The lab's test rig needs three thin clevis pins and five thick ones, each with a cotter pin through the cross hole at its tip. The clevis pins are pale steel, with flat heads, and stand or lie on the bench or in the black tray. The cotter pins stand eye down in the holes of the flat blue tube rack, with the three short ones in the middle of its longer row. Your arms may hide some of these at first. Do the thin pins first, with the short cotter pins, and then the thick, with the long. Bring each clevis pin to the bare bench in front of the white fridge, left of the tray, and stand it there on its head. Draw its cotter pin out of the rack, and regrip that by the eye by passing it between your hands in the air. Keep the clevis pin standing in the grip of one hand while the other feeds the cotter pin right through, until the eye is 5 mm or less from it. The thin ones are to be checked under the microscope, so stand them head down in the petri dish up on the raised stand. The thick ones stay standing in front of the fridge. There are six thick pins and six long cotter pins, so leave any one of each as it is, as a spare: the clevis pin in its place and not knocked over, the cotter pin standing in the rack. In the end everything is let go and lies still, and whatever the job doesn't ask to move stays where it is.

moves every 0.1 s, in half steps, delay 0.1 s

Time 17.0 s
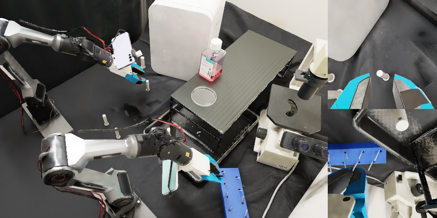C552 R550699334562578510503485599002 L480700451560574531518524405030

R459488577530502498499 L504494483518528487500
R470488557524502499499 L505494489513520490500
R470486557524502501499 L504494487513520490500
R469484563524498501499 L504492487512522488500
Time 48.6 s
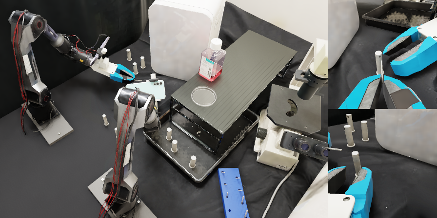C552 R482719449494537593600502506027 L469711457590539480477503403002

L499504496
L499504496
L499504496
L499502496
L499502496
hold
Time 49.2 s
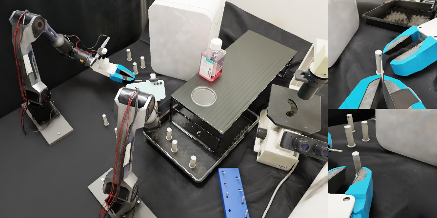C552 R482719449493537593600502506027 L469712457590539480477502403001

hold
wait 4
R499504508 L501500496498494500499
R498510516 L503500493498488500499
R498516525 L503500493498486500499
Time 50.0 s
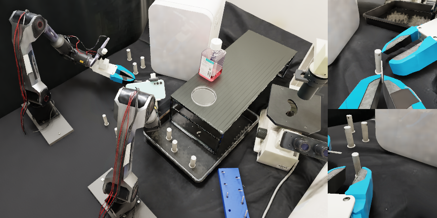C552 R482719451493536593600501507027 L469712456590538482481498402001

R495520523 L504498497502488500499
R497520521 L504498499504490499499
R502516514 L502498500506494499499
R502516512 L502498500506494501499
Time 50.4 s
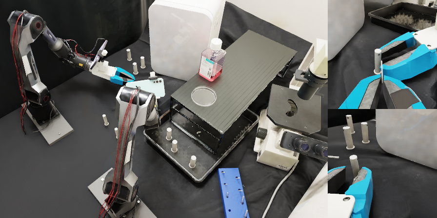C552 R481720454493536593600501508027 L469713455592538487488496401001

R502516512 L502498498506492501499
R502518514 L503498495504490501499
R501516510 L502498498504494499499
R503514504 L504498497504492499499
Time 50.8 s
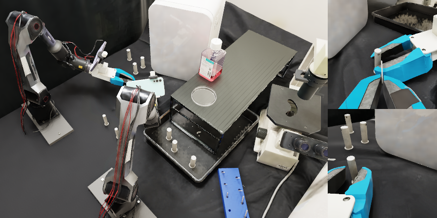C552 R481722457493536593600501507027 L469713454592539492493495400001

R502510500 L504498497504488499499
R502510500 L504498497504490501499
R502510500 L502496500506496501499
R502510500 L501496504506500501499
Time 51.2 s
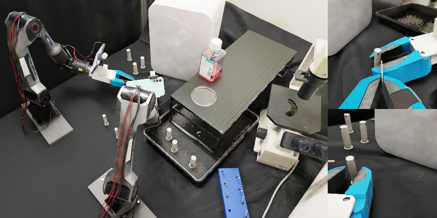C552 R481722457493536593600502507027 L470713454592539497499494400001

R502508498 L500496502506502501499
R502504498 L500496500506502501499
L500496500506502499499
hold
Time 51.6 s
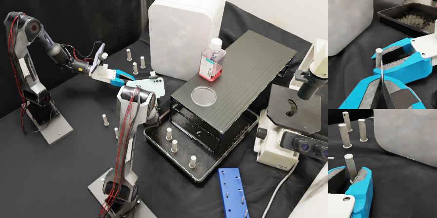C552 R481723457493537593600502506027 L469713454592539498499496400001

hold
hold
hold
R500500500500500498472 L504498497
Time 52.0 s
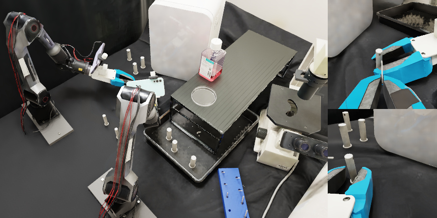C552 R481723457493537593600502506027 L469713454592539498499497400001

R500500500500500500472 L508498499
R500500500500500500486 L510496499
R500500500500500500489 L512496500
R500500500500500500489 L513498504
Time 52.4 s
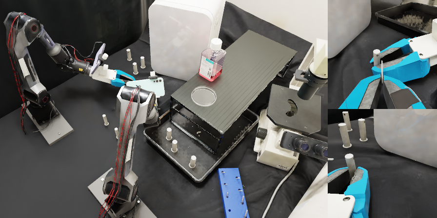C552 R481723457494537593600501506011 L471712453592539497498497400001

R500500500500500500489 L513498508
L512500510
L510500513
L508500513
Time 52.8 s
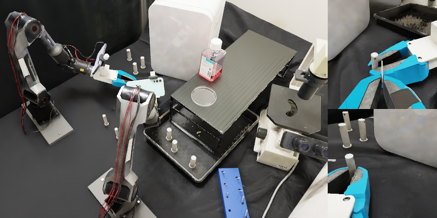C552 R481723457494537593600501506011 L472712453592538496497497400001

L506502511
L504502512
L504502512
L504502512
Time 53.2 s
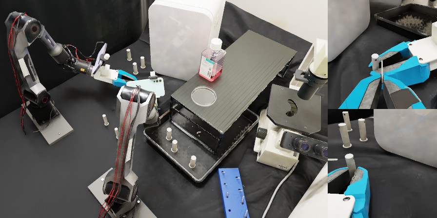C552 R482723457494537593600501506011 L472712453592538497497498400001

L501504508
L501504504
hold
hold
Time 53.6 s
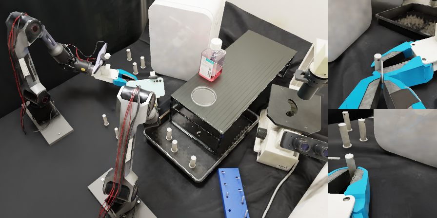C552 R482723457494537593600501506011 L473712454592539497498498400001

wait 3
L502500502
L505500505
L507500505
L507500505
L507500503
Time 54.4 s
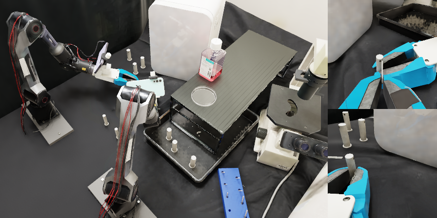C552 R482723457494537593600501506011 L474712455592539497498497400001

L504500501
L504502501
hold
L503500504
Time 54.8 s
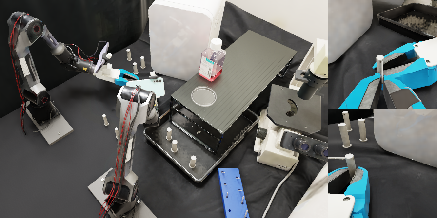C552 R482723457494537593600501506011 L474713455592539497498497400001

L503500504
L503500504
L503500504
L503500504
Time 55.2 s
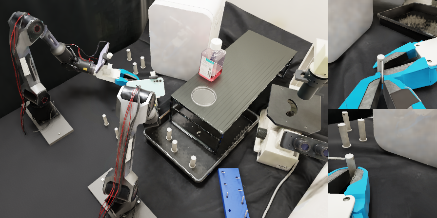C552 R482723457494537593600501506011 L474713455592539497498497400001

hold
L500500502
L501500504
hold
hold
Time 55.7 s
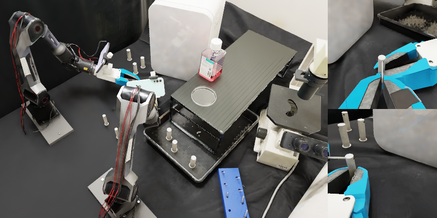C552 R482723457494537593600501506011 L475713456592539497498497400001

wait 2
L500500500499492506499
L501498496497486510499
L501498496498480514499
L497498496496478517499
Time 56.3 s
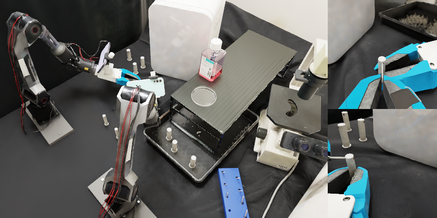C552 R482723457494537593600501506011 L476713455591542502503497400001

L497498496496476517499
L495498495494476517499
L495500495494476517499
L495500495494476517499
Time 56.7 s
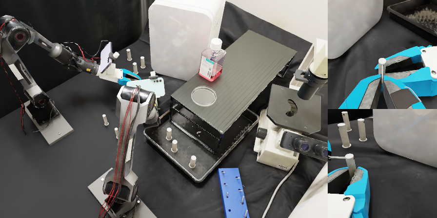C552 R482723457494537593600501506011 L476712455585551512515497401001

L500500498497484510499
L500502500499490506499
L505502503
L508502503
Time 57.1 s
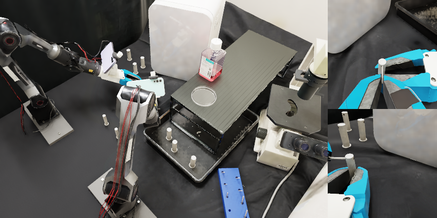C552 R482723457494537593600501506011 L477712454582554517523495403001

L513502504
L517502504
L510502503
L510502503
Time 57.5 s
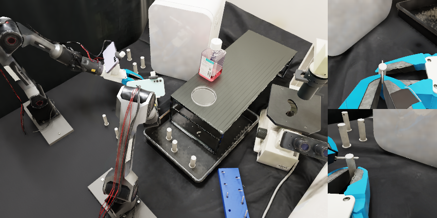C552 R482723457494537593600501506011 L479712455582555517523496403001

L512502502
L512502502
L510502501
L506502499
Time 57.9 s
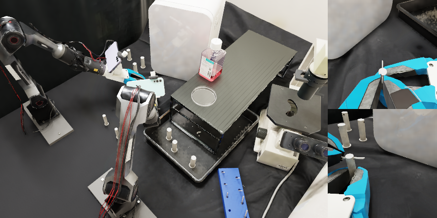C552 R482723457494537593600501506011 L481712456582555517523496403001

hold
hold
hold
hold
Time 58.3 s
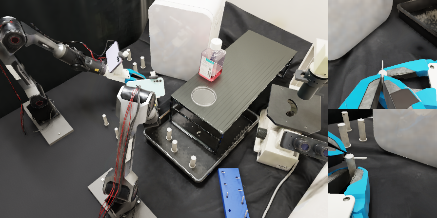C552 R482723457494537593600501506011 L482712456582555517524496403001

R500500500500500500514 L500502498502502502514
R500500500500500500508 L500502498500502502513
R500500500500500500505 L500502498500500500508
L500500500
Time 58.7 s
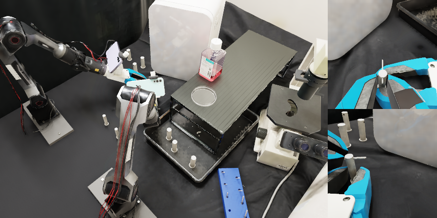C552 R482723457494537593600501506019 L482712456581556517523497403013

hold
hold
L489494495
L479490495
L469480492
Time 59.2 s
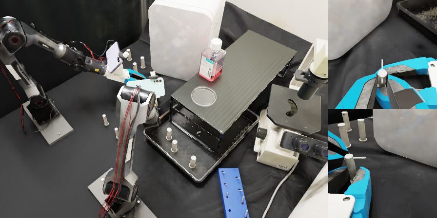C552 R482723457494537593600501506019 L481712455581556517523497403013

L465474493
L465476495
R500492500504500501500 L467480497
R500482498508500501500 L467482497
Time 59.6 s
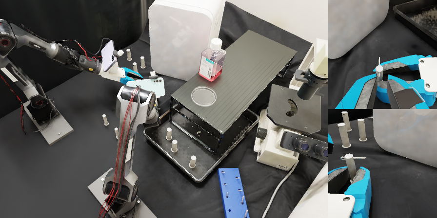C552 R482723457494537593600501506019 L477708453582554516522497402013

R500476498512500500500 L476488499
R500476498512500500500 L482496503
R500478500512500500500 L489502506
R504486499508502501500 L491502505
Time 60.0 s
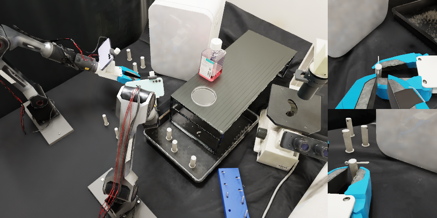C552 R480719457492532595600501508019 L475706453582554516521496402013

R506494497 L491502505
R508498497 L491502505
R508500497 L493502505
R508500499 L494500503
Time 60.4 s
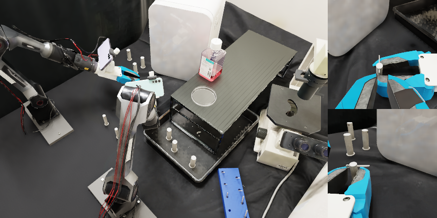C552 R480718457492530595600501508019 L474706453582555517522497403013

R508500499
R506500499
R506500497
R504500499
